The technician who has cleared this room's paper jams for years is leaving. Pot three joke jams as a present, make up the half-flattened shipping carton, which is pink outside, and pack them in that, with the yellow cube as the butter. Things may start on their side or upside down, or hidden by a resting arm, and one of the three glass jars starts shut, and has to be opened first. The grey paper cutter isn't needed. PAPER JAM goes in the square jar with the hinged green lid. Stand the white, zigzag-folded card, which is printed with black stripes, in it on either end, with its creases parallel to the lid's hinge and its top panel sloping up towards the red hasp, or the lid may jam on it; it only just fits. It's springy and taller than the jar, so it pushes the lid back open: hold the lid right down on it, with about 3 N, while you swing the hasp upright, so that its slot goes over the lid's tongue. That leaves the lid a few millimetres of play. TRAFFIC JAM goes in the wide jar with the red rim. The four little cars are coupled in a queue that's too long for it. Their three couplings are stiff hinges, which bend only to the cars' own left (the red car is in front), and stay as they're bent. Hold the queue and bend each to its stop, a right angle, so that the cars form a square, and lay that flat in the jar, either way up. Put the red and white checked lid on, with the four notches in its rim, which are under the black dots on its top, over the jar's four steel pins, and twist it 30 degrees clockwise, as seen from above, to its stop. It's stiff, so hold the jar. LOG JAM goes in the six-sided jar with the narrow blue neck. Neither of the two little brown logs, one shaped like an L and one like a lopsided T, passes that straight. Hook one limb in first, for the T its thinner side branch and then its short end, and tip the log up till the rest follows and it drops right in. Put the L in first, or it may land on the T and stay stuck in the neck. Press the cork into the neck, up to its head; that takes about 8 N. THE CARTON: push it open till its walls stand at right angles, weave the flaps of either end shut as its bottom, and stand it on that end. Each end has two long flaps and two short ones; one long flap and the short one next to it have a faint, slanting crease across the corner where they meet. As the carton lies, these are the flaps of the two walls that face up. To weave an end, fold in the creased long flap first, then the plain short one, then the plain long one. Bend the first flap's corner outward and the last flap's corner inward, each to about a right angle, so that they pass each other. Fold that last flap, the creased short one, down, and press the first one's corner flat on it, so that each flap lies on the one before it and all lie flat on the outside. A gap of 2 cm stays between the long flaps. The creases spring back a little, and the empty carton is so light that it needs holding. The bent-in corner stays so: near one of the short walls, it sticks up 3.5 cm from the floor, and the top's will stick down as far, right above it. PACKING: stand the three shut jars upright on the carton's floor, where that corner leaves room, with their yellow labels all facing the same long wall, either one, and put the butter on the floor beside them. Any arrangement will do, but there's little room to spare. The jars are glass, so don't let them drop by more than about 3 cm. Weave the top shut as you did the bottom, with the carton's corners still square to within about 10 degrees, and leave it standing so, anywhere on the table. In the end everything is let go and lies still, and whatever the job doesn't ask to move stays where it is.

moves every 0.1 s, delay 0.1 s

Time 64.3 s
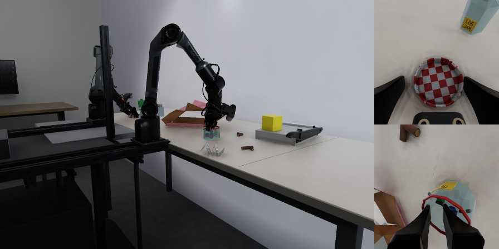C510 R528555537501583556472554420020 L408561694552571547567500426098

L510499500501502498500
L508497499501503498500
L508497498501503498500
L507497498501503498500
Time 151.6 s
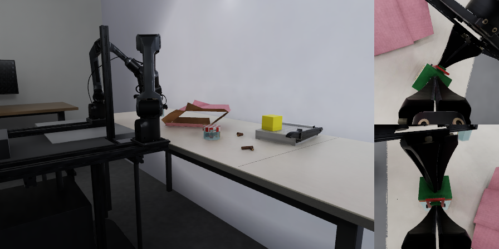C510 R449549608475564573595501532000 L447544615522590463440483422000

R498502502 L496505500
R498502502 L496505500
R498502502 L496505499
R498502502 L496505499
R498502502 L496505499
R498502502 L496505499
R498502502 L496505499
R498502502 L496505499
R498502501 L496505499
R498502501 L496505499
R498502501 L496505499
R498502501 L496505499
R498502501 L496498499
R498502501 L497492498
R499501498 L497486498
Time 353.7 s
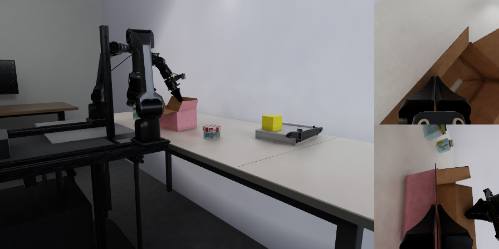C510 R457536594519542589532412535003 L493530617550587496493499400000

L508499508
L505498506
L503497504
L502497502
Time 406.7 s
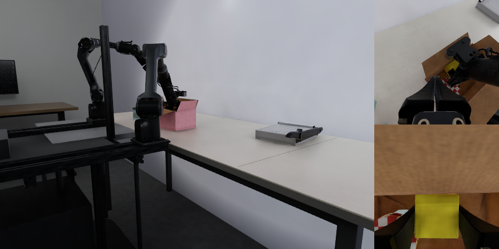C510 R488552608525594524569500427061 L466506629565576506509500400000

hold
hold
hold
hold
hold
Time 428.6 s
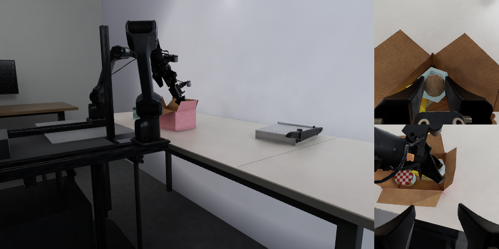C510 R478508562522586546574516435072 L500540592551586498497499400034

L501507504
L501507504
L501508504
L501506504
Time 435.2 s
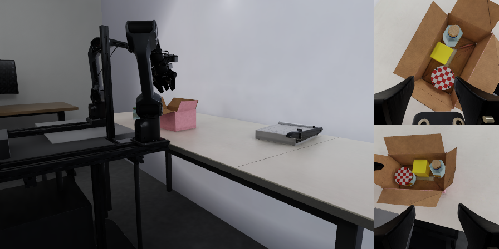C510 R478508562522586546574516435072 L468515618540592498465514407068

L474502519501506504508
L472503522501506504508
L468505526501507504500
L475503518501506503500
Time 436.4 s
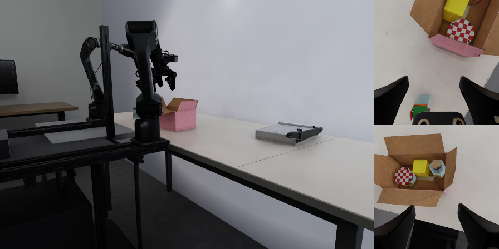C510 R478508562522586546574516435072 L444520644531595498456513411086

L470510525496502503500
L473510522496501502500
L473510522495501502500
L473512522494500501500
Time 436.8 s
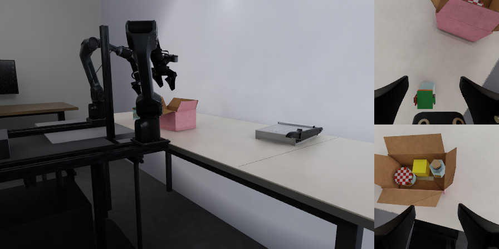C510 R478508562522586546574516435072 L435523655530595497457511410086

L476512520493501501500
L476514518492501501500
L477513517492501500500
L480512515493501500500
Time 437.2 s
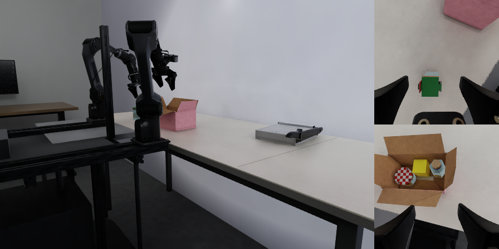C510 R478508562522586546574516435072 L427527664529595494459507409086

L487508507494501500500
L490506505494501499500
L492505505494501498500
L492504505495501498500
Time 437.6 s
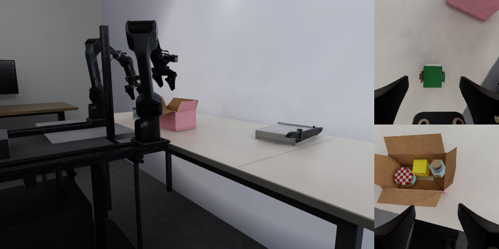C510 R478508562522586546574516435072 L422530668530595490460503408086

L494503504496502498500
L497501502496502498500
L499501501496502498500
L499501501496501498500
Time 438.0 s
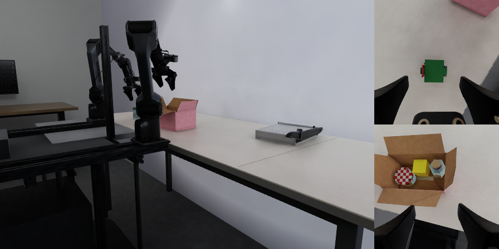C510 R478508562522586546574516435072 L419531670530595489460502408086

L498501502496501498500
L498501502496501498500
L499500501497501498500
L501499499497502498500
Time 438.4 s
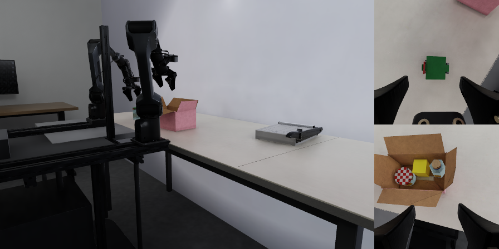C510 R478508562522586546574516435072 L417532672531594488461501408086

L502498497497502498500
L503498496497502498500
L503498496497501499500
L503498496497501499500
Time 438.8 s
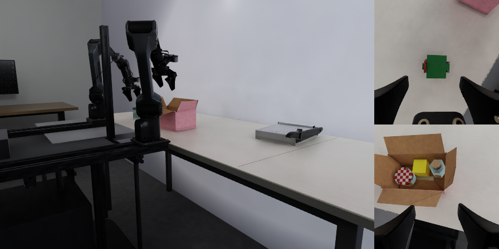C510 R478508562522586546574516435072 L417532673532594488460501408086

L503498496497501499500
L503498496497501499500
L503498496497501499500
L503498496497501499500
L503498496497501499500
L503498496497501499500
L502499496
L502499498
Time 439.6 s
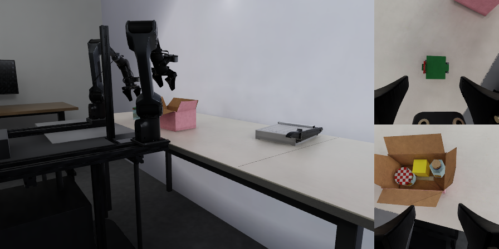C510 R478508562522586546574516435072 L418532672532594486460500408086

hold
hold
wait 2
L503508498
L505515497
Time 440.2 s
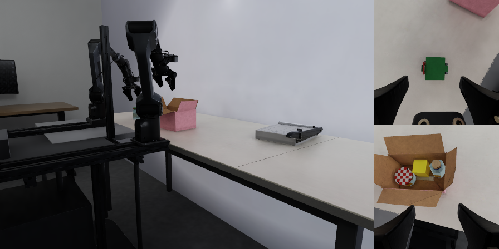C510 R478508562522586546574516435072 L418532672532593485460499408086

L507523496
L509526496
L509525497
L506518498
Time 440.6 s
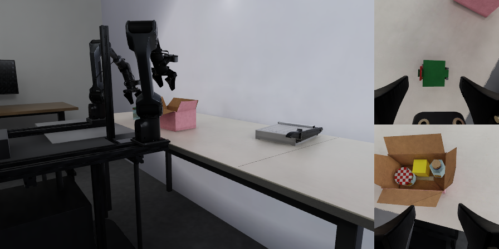C510 R478508562522586546574516435072 L420539671532593484461498408086

L505515497
L504514497
L504513497
L503513498
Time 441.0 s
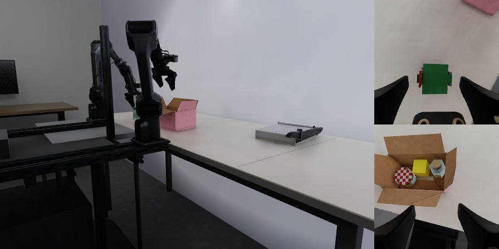C510 R478508562522586546574516435072 L422543670533593484461498408086

L502509499
L502509499
L503510498
L503511497
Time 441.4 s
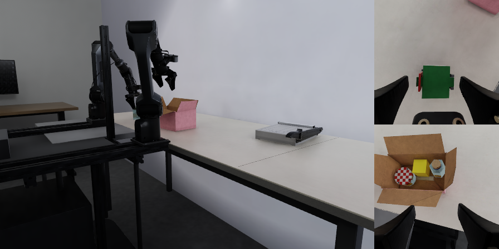C510 R478508562522586546574516435072 L423545670533593485461499408086

L502508498
L501505498
L500504498
L500504498
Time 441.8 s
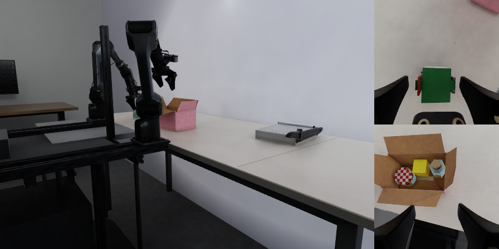C510 R478508562522586546574516435072 L423546669533593485461499408086

L500504499
L500503499
L499503499
L499503499
L500503499
L500503499
L500503499
L500503499
L500503499
L499503499
L499502499
hold
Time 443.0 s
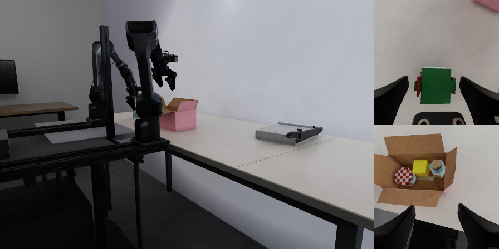C510 R478508562522586546574516435072 L423547669532593485460499408086

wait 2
L500500499501500500494
L500500499501500500494
L500500500500500500488
L500499501500500499488
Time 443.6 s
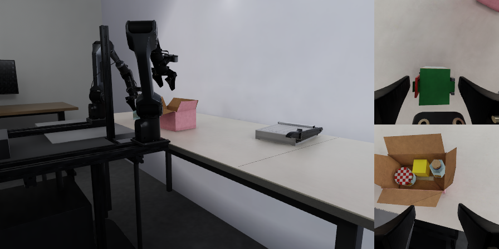C510 R478508562522586546574516435072 L423548669532594485460499408078

L500498501500500499488
L500498501500500500488
L500499501500500500488
L500499501500499500488
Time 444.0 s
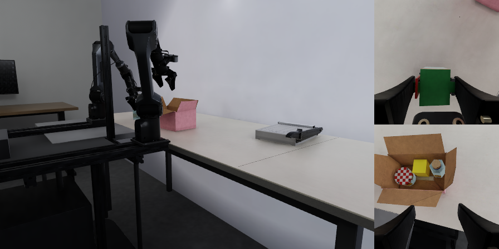C510 R478508562522586546574516435072 L423547669533593485460499409063

L499498501500500500488
L499498501500499500494
L500499501500500500494
L500498501500499500494
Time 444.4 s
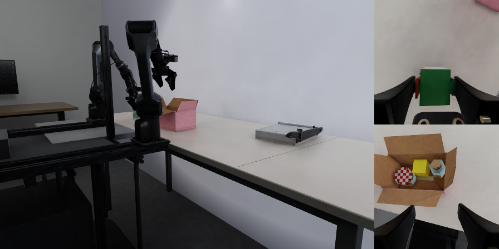C510 R478508562522586546574516435072 L423547669533593485460499409063

L499498501500499500504
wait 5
L500491499
L501482497501498500500
L506472487503495501500
L510465480506492502500
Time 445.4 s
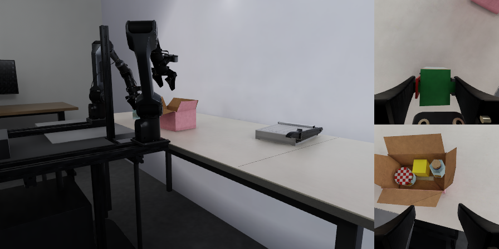C510 R478508562522586546574516435072 L423544668532594487463500407063

L512462472507489501500
L511463467507488500500
L510464465507487498500
L510464465507487496500
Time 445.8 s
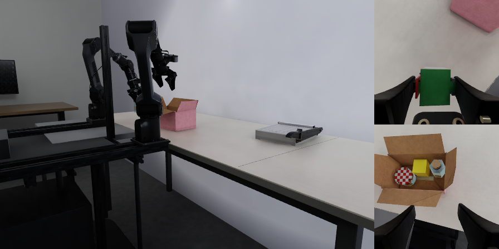C510 R478508562522586546574516435072 L428532658533594499474509404063

L510464465505488493500
L510464465504489491500
L511464464502490489500
L513464463501490487500
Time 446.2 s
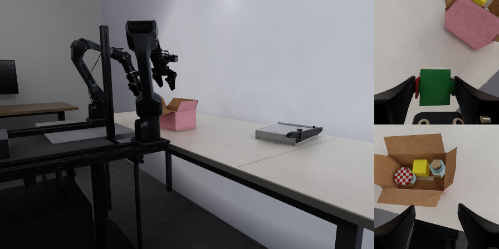C510 R478508562522586546574516435072 L431520645540591508486514402063

L515465462498490487500
L517464462496491486500
L519465464494492487500
L520467466493492487500
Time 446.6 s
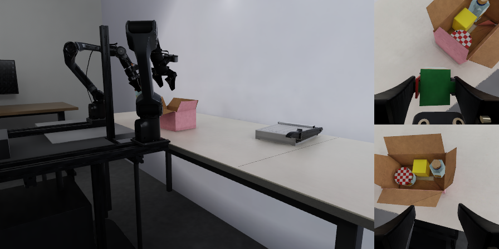C510 R478508562522586546574516435072 L435512631549587508497511401063

L518473474494494490500
L519475474494494491500
L523476471493493492500
L522479474493493493500
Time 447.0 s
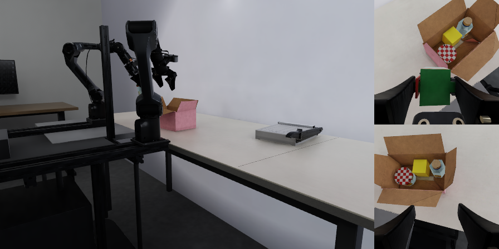C510 R478508562522586546574516435072 L440506621554584504504503400063

L525484473492491495500
L528487471491490497500
L527488474492491497500
L529492474492488497500
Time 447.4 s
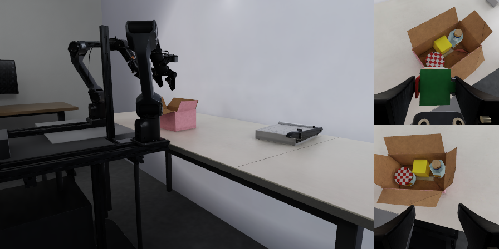C510 R478508562522586546574516435072 L447505612554584502515493401063

L532495474492486498500
L530496477494487498500
L532499478494485498500
L535503478494482498500
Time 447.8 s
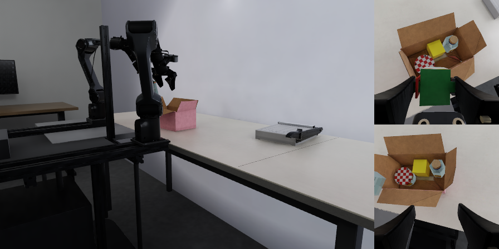C510 R478508562522586546574516435072 L455506604552585505530487406063

L528501484495486497500
L527503486495485497500
L528503487496486496500
L527502488496486496500
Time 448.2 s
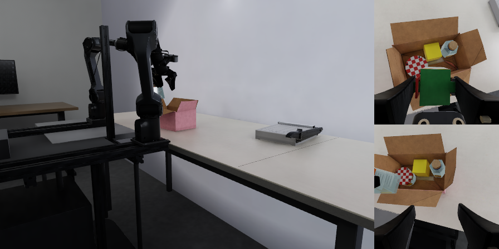C510 R478508562522586546574516435072 L462511599549586510548483414063

L524502490497488496500
L521501491497490495500
L519500492498491495500
L518498493498493495500
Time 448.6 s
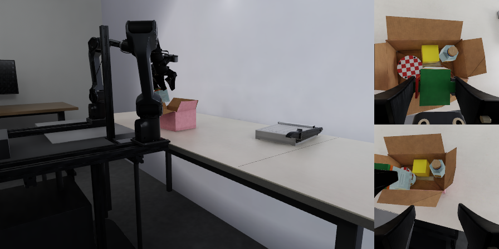C510 R478508562522586546574516435072 L467515596547587515560481422063

L517496493499495495500
L514494495499497495500
L513494495499497495500
L513494495499497495500
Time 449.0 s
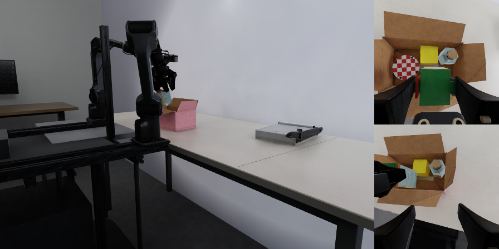C510 R478508562522586546574516435072 L470517595547587517565479426063

L514495494499497495500
L513495495499497496500
L511493495499499496500
L509491496500500496500
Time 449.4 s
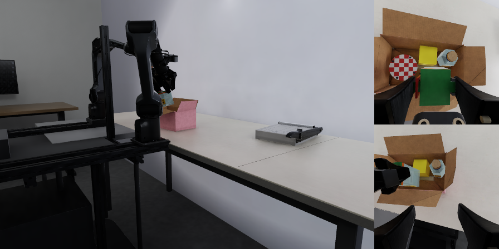C510 R478508562522586546574516435072 L472518595547587518568478430063

L507490497500501496500
L507491497500501496500
L506491498501501496500
L506491498501501496500
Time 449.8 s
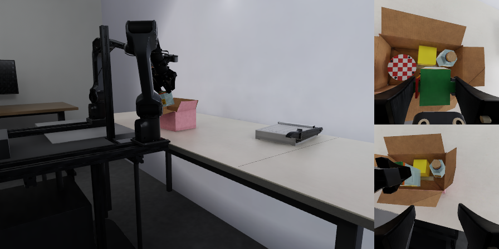C510 R478508562522586546574516435072 L472518594547586518568478430063

L506491498501501496500
L506491498500501497500
L506492498500502497500
L506492498500502497500
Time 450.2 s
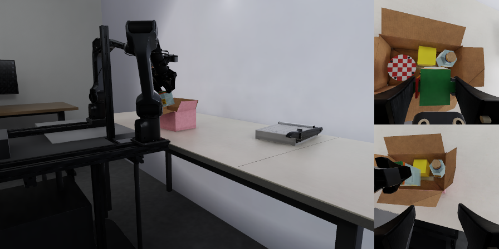C510 R478508562522586546574516435072 L472518594547586519568478430063

L506492498500501497500
L506492498500501497500
L506492498500501497500
L506492498500501497500
L509494497501502497500
L512497497502503498500
L510506498503502502500
L508513499504502504500
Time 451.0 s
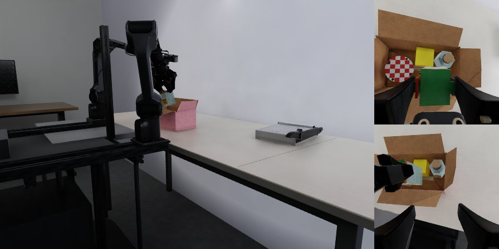C510 R478508562522586546574516435072 L475518593548586519567478429063

L502523501503501508500
L497529503502500510500
L497528503502500510500
L500524502502499509500
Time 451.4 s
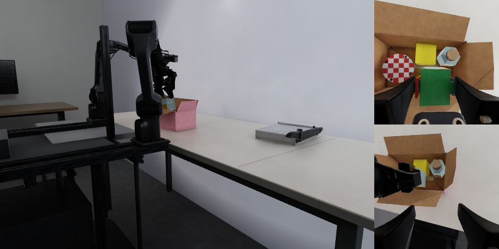C510 R478508562522586546574516435072 L475527593539590521568487428063

L502522502502500509500
L503520502502500508500
L502520502502500508500
L501520502502500507500
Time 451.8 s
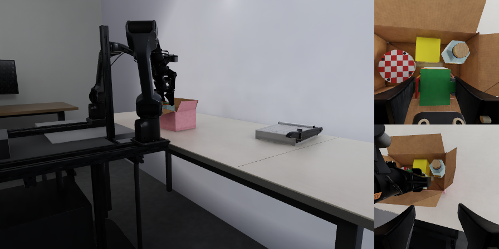C510 R478508562522586546574516435072 L476534593531592522569494428063

L501519502502500505500
L500518503501500503500
L501511502
L501510502
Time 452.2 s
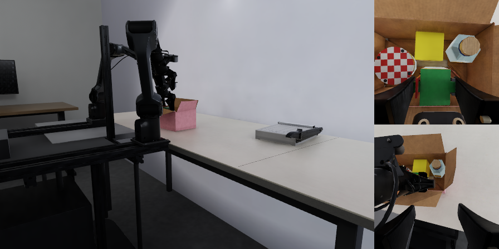C510 R478508562522586546574516435072 L475540593526593524569500428063

L500511502
L500512503
L500508503
L501507503
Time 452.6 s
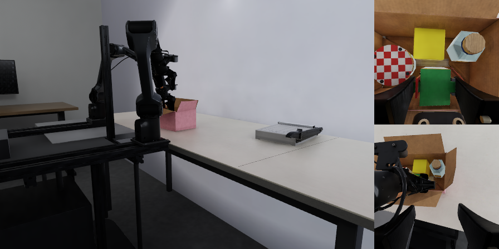C510 R478508562522586546574516435072 L475543593526594524569500428063

L501508504
L501507504
L501507504
L501507504
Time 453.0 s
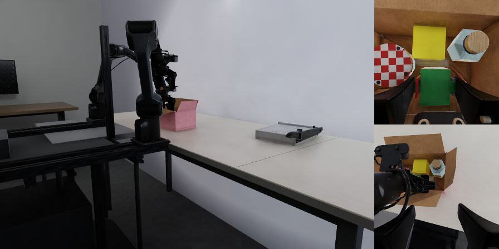C510 R478508562522586546574516435072 L475545593526594524569499428063

L501506503
L501504503
L501502504
L500502504
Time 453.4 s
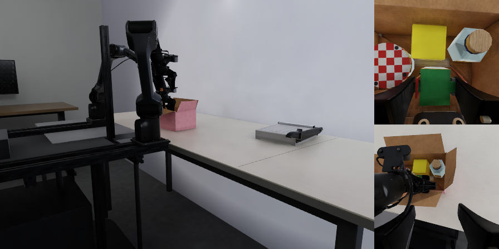C510 R478508562522586546574516435072 L475546593526594524569499428063

L500501504
L500501503
L501501503
L501501503
L501501503
L501501503
L501501503
L500501503
L500500502
hold
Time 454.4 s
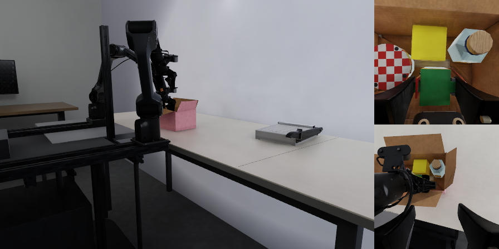C510 R478508562522586546574516435072 L475546593526593524569499428063

hold
L499500502
L499500502
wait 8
L499501500500500501514
L500500500500500500511
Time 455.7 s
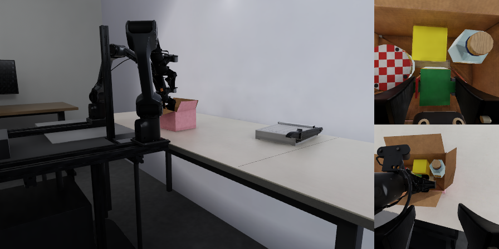C510 R478508562522586546574516435072 L475546594526593524569499428067

L500500500500500500506
hold
L500500498
L499500498
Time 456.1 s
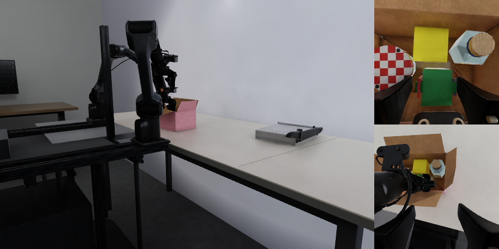C510 R478508562522586546574516435072 L475546594526593524569499428073

L500500498
L500500498
L500500498
L500500498
L500500498
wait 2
R506502499502502501494 L500494499
R512504499504503501494 L500487499
R519507498506505502488 L499478499500500499500
R524508498507506502488 L499470499499500498500
R528514499508507502488 L497465500499500495500
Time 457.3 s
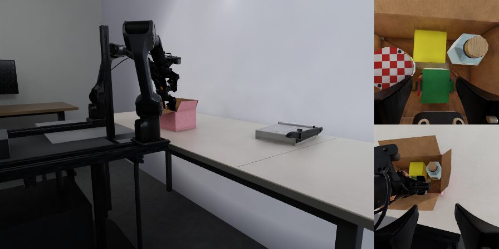C510 R484512561523585548570519431056 L476541594528593524569497428073

R531519500508507502488 L496462500498500493500
R524516501507506502488 L496470500498500494500
R521519505505504501488 L494472500499500494500
R520526508504503502488 L492471501499500492500
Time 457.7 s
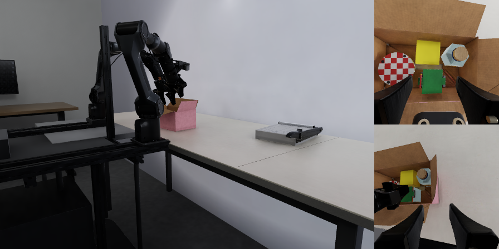C510 R493518561526582551564525428038 L476530594536591521569489429073

R518527508503502502488 L492472501499500492500
R512524510502500501488 L497473512499497493500
R507520513502499501488 L501474523499494494500
R504513510501499501488 L502482522499494496500
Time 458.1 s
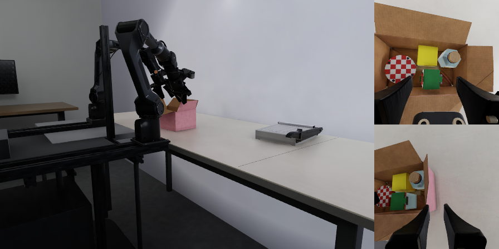C510 R497527563524582552563527427019 L475521596544588520569481430073

R500504509501500501489 L502484526499493496500
R497497510501501500492 L502483527499493496500
R496495510502501500494 L502483526499493496500
R497494509502501500495 L502485522500494496500
